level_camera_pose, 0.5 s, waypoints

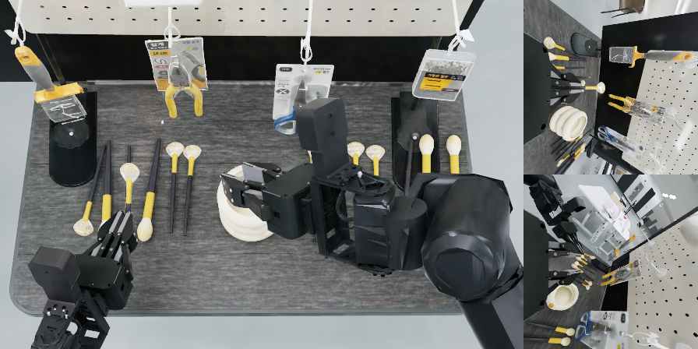R -24 835 346, -69 55 47, 71 39 59, 27. L -197 991 342, 25 27 93, 96 -21 -20, 7. Camera 1143, 0 92 39, 100 0 0
R494709336431555547571539559027 L451748335525527593596479480007

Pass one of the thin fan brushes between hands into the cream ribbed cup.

R494708334431555547571538559026 L475731332536492593588471463000
